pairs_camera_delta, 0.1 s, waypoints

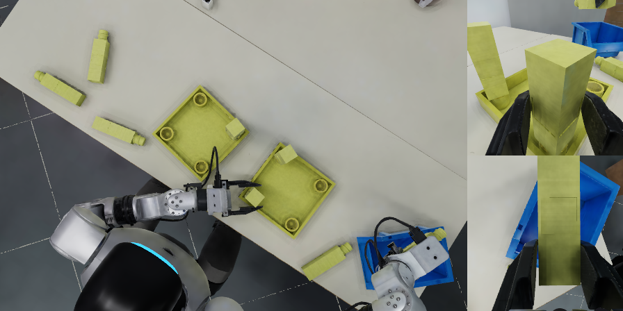R 347 211 887, 45 -4 89, 55 80 -24, 31. L 51 90 958, 99 -5 10, 6 100 -5, 42. Camera 1043, 0 -5 -100

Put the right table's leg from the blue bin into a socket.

R: position x=-6 y=-7 z=-1 rotation rx=-6.4 ry=-0.5 rz=-10.5 grip=-31 | L: position x=+0 y=-1 z=+0 rotation rx=+0.2 ry=+0.1 rz=-0.3 grip=-42
